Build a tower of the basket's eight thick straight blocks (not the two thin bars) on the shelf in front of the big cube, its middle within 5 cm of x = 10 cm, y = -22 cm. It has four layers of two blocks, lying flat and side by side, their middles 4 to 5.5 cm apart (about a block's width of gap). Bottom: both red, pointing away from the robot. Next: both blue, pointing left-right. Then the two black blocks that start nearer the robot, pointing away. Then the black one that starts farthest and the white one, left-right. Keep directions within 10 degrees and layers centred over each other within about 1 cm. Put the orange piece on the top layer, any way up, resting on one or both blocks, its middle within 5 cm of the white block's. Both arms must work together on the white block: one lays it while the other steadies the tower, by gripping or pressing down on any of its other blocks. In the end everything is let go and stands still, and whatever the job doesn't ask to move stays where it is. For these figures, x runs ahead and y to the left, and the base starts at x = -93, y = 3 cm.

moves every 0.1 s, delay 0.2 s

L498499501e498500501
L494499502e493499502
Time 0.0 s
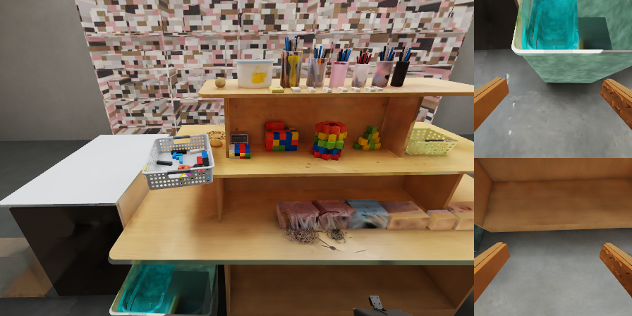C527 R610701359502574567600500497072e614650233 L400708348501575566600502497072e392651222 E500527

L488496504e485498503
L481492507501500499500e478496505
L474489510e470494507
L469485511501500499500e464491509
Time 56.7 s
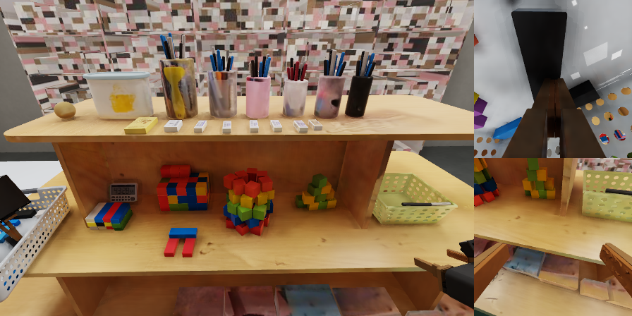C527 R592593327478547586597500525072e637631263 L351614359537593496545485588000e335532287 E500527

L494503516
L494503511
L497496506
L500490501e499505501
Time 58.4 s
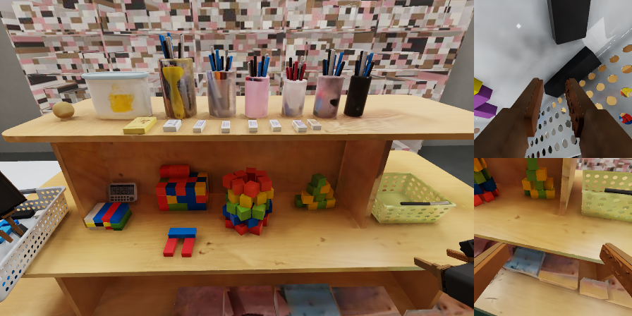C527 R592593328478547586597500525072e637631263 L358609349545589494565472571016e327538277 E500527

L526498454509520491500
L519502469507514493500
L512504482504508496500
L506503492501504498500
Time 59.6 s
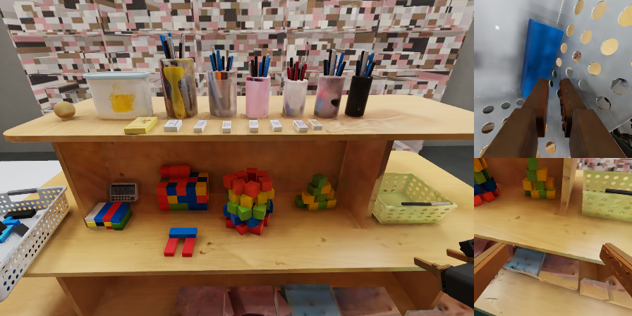C527 R592593328478547586597500525072e637631263 L370610328555583491577453543004e315547260 E500527

L503510499
L500508500
L500504500
L499502499
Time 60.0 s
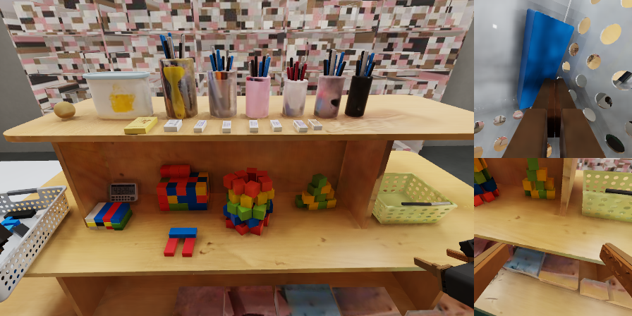C527 R592593328478547586597500525072e637631263 L372613327555583492577453543000e315549259 E500527

L496501504
L493501508
L489501512
L486501515
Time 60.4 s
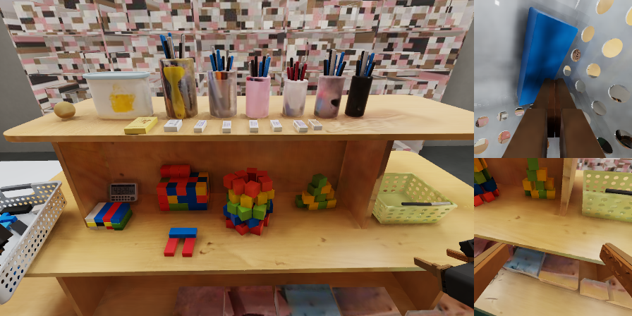C527 R592593328478547586597500525072e637631263 L371614329556583492577452543000e315548260 E500527

L485501515
L486501515
L486502516
L487502517
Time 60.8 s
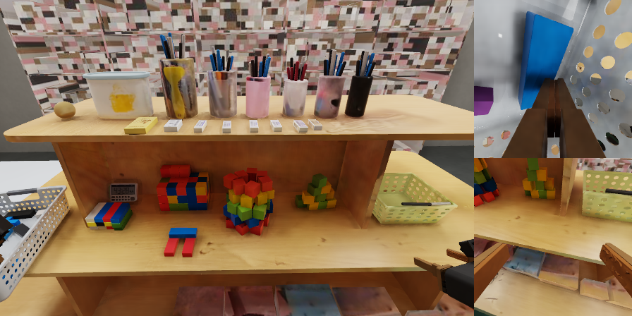C527 R592593328478547586597500525072e637631263 L365613336556582492577452543000e318545266 E500527

L488502517
L488503518
L500500500500500500500
L500500500
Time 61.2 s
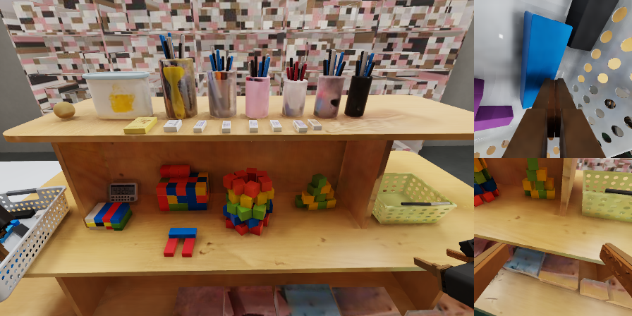C527 R592593328477547586597500525072e637631263 L360613343556582492576452543000e321543271 E500527

L500505496
L502502496
Le499501499
hold
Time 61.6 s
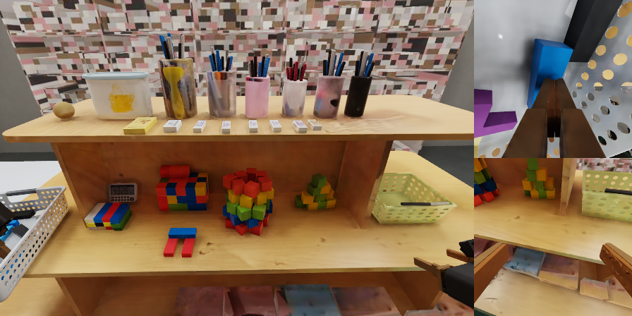C527 R592593328478547586597500525072e637631263 L361613342556583492577452542000e322543272 E500527

hold
hold
L500495500500500500516
L500490499500500500516
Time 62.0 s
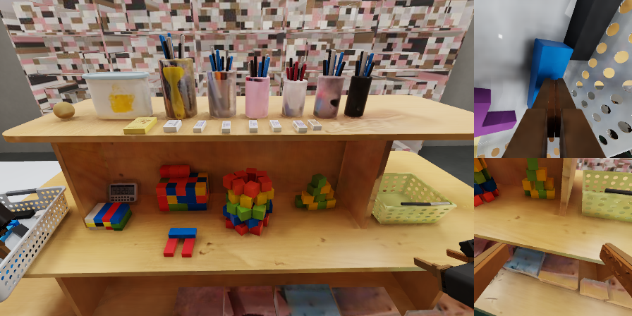C527 R592593328478547586597500525072e637631263 L361613342556583492577452542000e322543272 E500527

L500489500500500500512
L500489501
L500494501
hold
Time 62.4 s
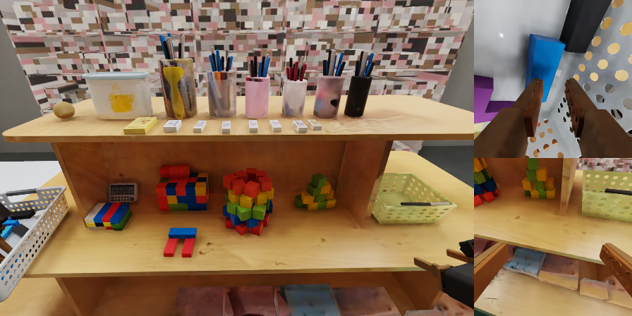C527 R592593328478547586597500525072e637631263 L360610341556583491577453543016e322542272 E500527

hold
hold
L503503497500498500484
L506507494500496500484
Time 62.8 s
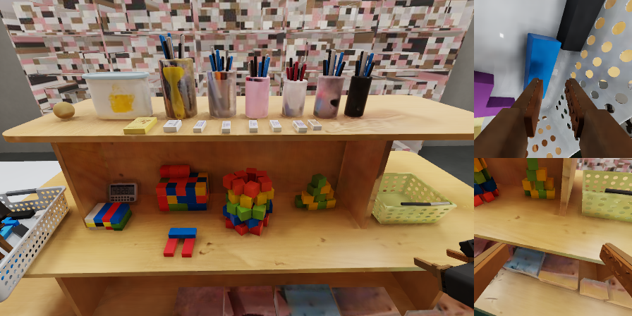C527 R592593328478547586597500525072e637631263 L360609342556583491577453543016e321542271 E500527

L507509492499496500493
L507509493499496500500
L504509496
L501508499
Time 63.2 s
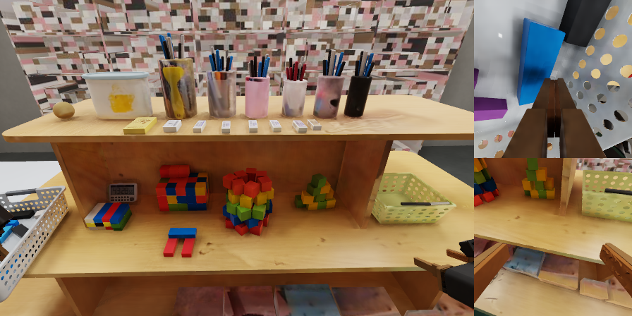C527 R592593328478547586597500525072e637631263 L363612339556583494574453548000e319544268 E500527

L500504500
hold
L496501503
L494501507
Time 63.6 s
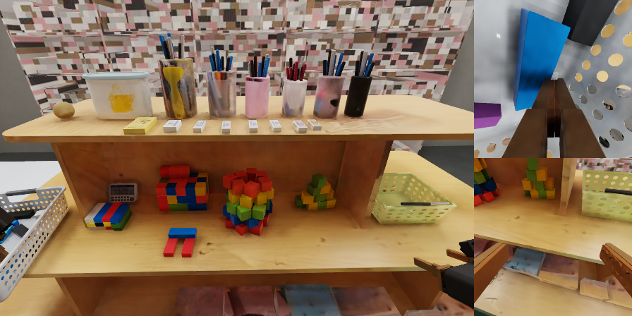C527 R592593328478547586597500525072e637631263 L364613339556582495574452548000e319545267 E500527

L491502512
L488501515
L487502515
L488502515
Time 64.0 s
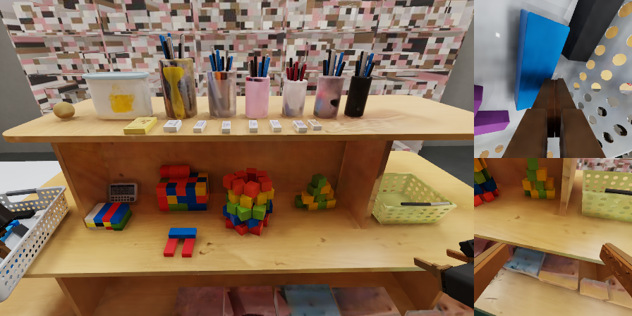C527 R592593328478547586597500525072e637631263 L360613344557582495574452548000e321543272 E500527

L485501513
L483502510
L486502506
L489502504
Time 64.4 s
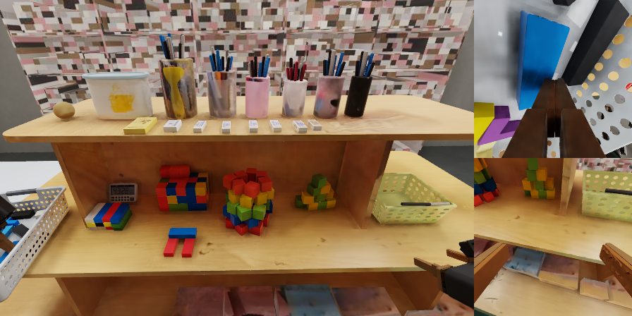C527 R592593328478547586597500525072e637631263 L355613349557582495574452548000e325542278 E500527

L495494502501500503500
L500487500503501506500
L499491499511505519536
L497496499517508531536
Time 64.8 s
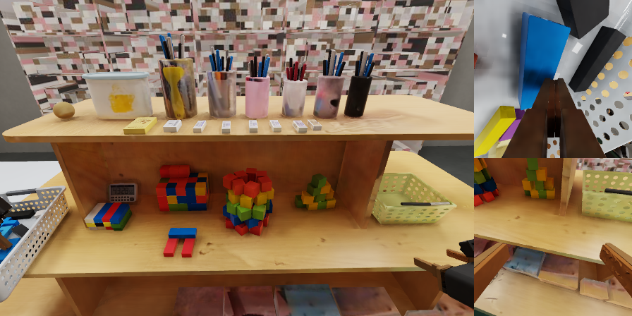C527 R592593328478547586597500525072e637631263 L351612350552585496576456547000e325541277 E500527

L499495499519510533529
L499495499519510533518
L501497499513508523507
L501499499508506515500
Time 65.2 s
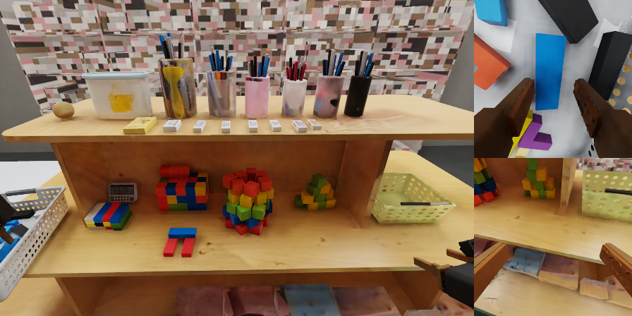C527 R592593328478547586597500525072e637631263 L349611350511598515594485530033e320538266 E500527

L500500499504502507500
hold
hold
hold
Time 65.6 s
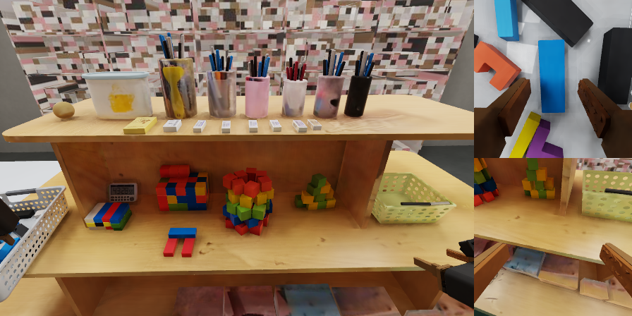C527 R592593328478547586597500525072e637631263 L349610350494596526597500522036e318540263 E500527

L499505501500498500500
L498509502500496500500
L499512501
L500514500500498500500
L500513499
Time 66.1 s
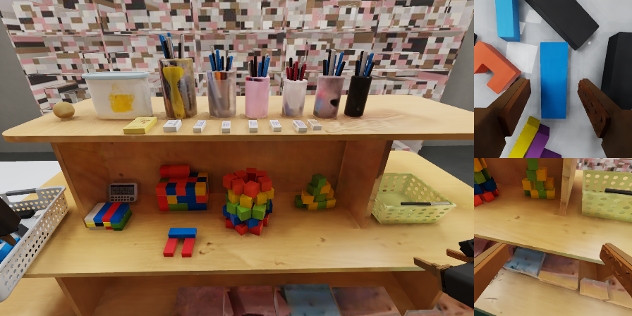C527 R592593328478547586597500525072e637631263 L348613351493596527597500526036e318540263 E500527

L500510499
L500506500499500500495
L500502500499500500495
L500500500500500500491
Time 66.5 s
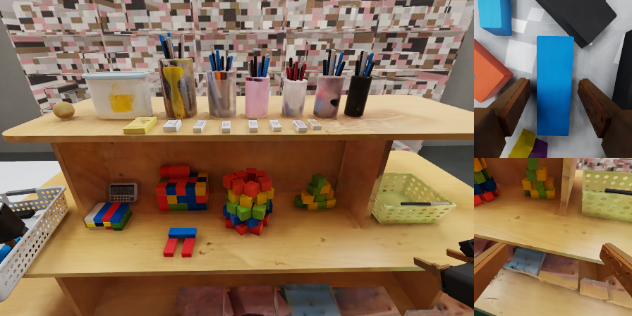C527 R592593328478547586597500525072e637631263 L349617351493596526596500528034e318541264 E500527

L500500500500501500491
L500501499500501500491
L500501500500500500492
L499501500500500500492
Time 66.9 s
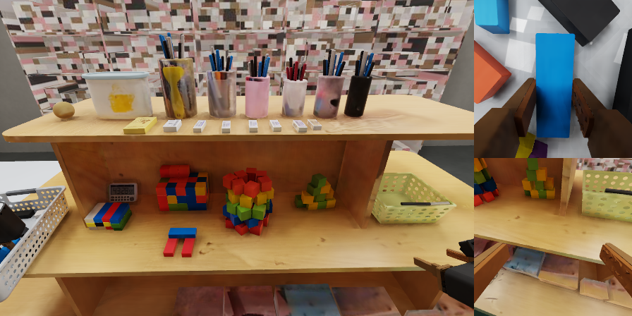C527 R592593328478547586597500525072e637631263 L348617351493596526596500527024e318541264 E500527

L499500500500500500495
L500500500500500500506
L500490500
L500480500
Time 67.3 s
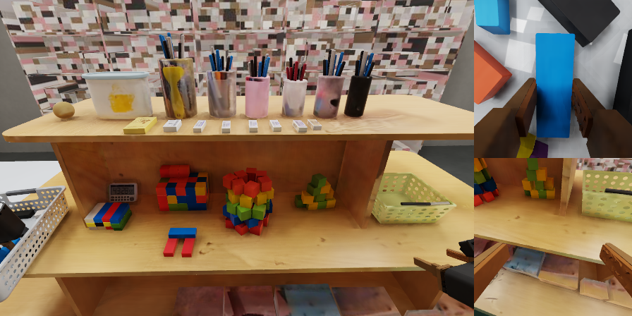C527 R592593328478547586597500525072e637631263 L348617351493596527596500527023e318541264 E500527

L503463501
L506450501
L508459503
L509474502
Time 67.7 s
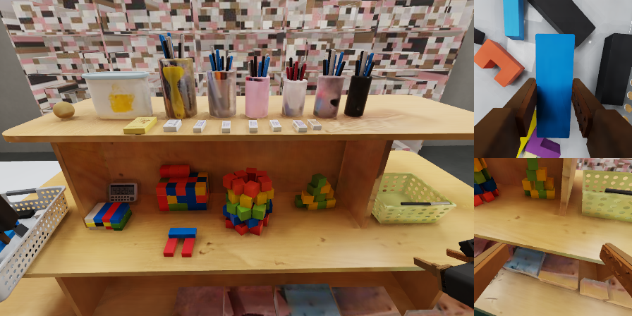C527 R592593328478547586597500525072e637631263 L349606350493597525596500527023e319538264 E500527

L505487501e505487501
L501497501e502493500
hold
hold
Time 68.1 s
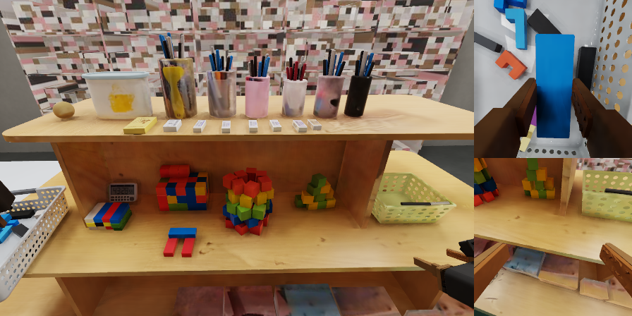C527 R592593328478547586597500525072e637631263 L351596351493596526596500527023e321531264 E500527

hold
L510499500500505500500
L519497500500510500500
L537494501500520500500
L553491502500528500500
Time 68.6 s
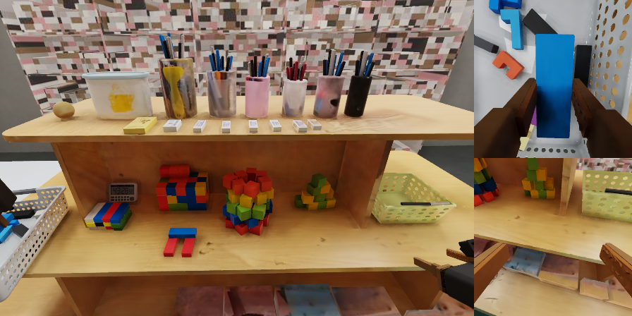C527 R592593328478547586597500525072e637631263 L356595351495596527598500520023e323529265 E500527

L559493501500531500500
L562496501500533500500
L563502501500534501500
L563507501500533501500e527483527
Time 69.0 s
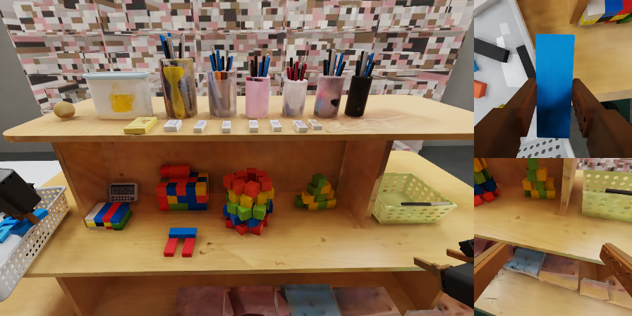C527 R592593328478547586597500525072e637631263 L381592351508596526596499472023e329523272 E500527

L563511501499533501500e530486529
L562513501499533501500
L563515500499533500500
L563515500500533500500
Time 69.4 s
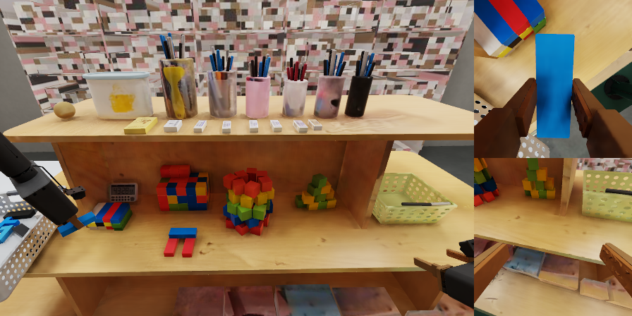C527 R592593328478547586597500525072e637631263 L409596351520596519569500428023e341519284 E500527

L563516500500533500500
L563515500499532500500
L559518500499528501500e547507532
L555521500500525500500e547510529
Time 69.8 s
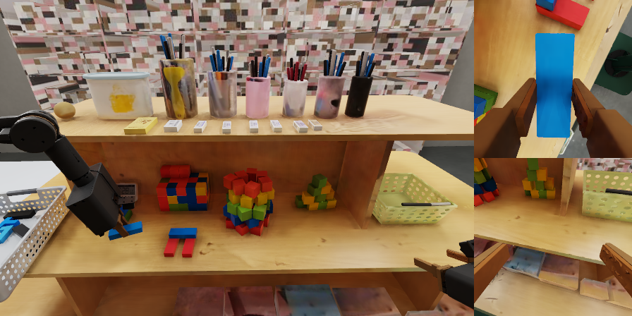C527 R592593328478547585597500525072e637631263 L436601351527596507525500403023e357521298 E500527

L537519500500515500500
L521516499499506500500
L510509499
L502503499
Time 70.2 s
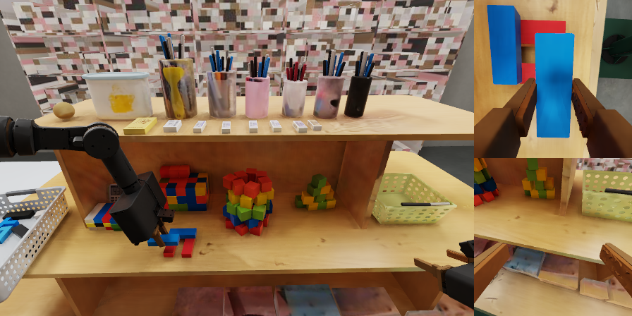C527 R592593327478547586597500525072e637631263 L453609351527596499501499400023e371524307 E500527

hold
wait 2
L506502501
L512504502
L512508501
